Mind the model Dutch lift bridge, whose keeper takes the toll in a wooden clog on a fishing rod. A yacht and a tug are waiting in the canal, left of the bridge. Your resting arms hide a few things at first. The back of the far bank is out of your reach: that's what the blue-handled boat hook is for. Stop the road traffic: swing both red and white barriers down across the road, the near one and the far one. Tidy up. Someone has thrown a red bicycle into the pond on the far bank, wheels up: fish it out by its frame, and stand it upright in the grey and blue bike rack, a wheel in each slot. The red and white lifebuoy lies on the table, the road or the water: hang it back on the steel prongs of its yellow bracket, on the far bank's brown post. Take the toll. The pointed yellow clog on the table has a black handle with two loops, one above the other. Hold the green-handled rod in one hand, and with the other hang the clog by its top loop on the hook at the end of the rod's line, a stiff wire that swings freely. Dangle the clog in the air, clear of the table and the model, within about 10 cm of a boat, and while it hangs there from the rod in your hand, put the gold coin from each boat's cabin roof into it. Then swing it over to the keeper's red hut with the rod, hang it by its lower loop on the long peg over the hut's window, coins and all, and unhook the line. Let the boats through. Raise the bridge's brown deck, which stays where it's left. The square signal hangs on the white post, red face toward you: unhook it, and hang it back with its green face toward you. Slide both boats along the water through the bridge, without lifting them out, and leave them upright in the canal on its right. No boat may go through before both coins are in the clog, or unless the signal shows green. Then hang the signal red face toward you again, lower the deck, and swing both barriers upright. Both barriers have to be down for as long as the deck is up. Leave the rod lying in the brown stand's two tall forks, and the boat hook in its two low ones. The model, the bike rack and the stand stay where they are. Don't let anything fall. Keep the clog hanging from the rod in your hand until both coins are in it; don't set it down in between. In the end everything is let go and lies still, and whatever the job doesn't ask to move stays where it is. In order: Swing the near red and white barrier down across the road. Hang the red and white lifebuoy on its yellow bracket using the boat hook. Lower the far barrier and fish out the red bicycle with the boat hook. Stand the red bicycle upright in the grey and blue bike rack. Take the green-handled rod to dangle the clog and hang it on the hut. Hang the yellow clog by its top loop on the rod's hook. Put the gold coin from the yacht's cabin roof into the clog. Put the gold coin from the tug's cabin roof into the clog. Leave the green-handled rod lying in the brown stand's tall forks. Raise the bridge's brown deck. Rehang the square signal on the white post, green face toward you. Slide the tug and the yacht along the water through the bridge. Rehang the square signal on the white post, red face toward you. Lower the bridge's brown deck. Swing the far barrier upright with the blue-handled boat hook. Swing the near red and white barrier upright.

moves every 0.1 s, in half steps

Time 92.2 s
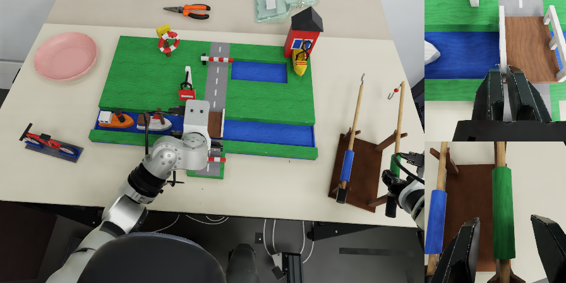C566 R600642295524570567594500466044e569598227 L492650327505574567600501491005e456631274

R475438513528478503500 L503460528492500499500
R468436519541468504500 L503466530490500499500
R462438520549458505500 L501470532490500499500
R459446516553452505500 L500482522494500499500
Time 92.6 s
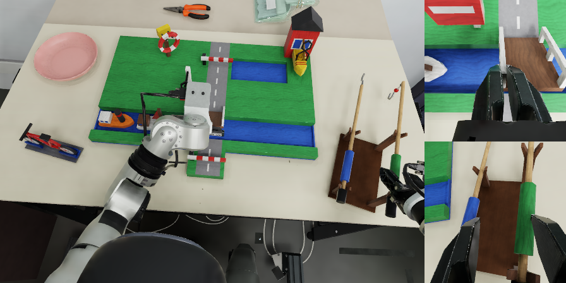C566 R594635296508557582598511483044e569599220 L492643332504577564600502491005e459623279

R457448514553448505500 L497492510
R451460509549446503500 L498498504
R448474503543446504500 L498498502
R436490499536442500500 L498498502
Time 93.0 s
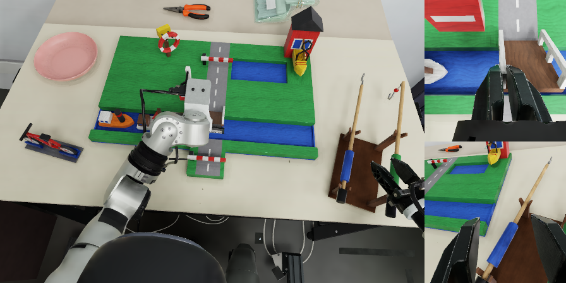C566 R585628299477528593597515519044e568606219 L492643333505578563600501491005e459621279

R429500495532440499500
R417518490522436496500
R408528487515434490500
R406536484511436489500
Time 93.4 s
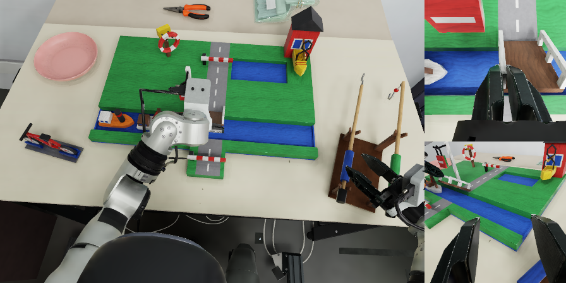C566 R569628299440512579580507559044e567614225 L492643333505578563600501491005e459621279

R406538484509438487500
R424534486507450489500
R440526488505460489500
R469518491501478494500
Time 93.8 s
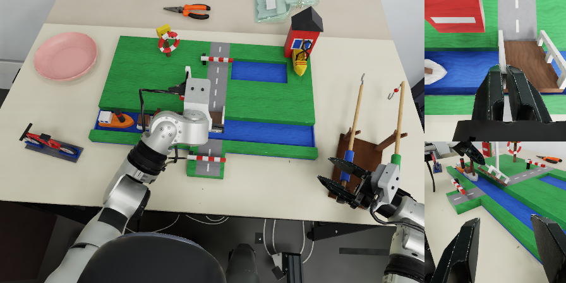C566 R556633297421511560560500580044e566618230 L492643333505578563600501491005e459621279

R487508495500490496500
R498502498
hold
hold
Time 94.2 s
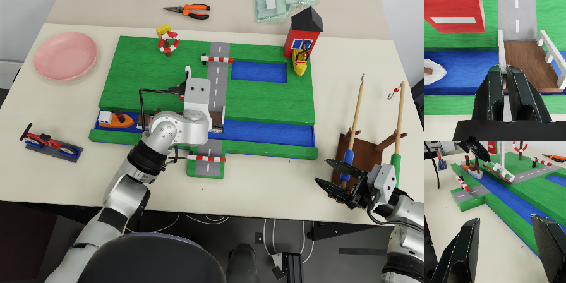C566 R555633297420512558559500581044e566618231 L492643333505578562600500491005e459621279

L500500500500500500514
L500500500500500500512
L502498500500500500507
hold
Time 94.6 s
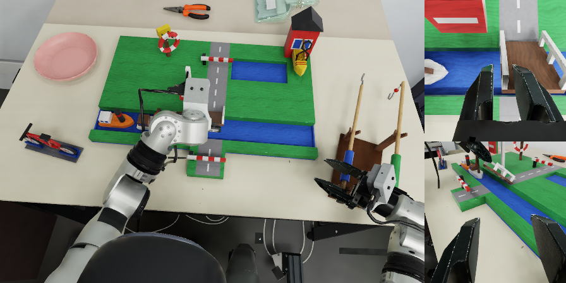C566 R555633297419512558558500581044e566618231 L492643333505578562600500491017e459622279

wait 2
L504492478510502499500
L505484455518502498500
L514500442528502495500
L520518444534502497500
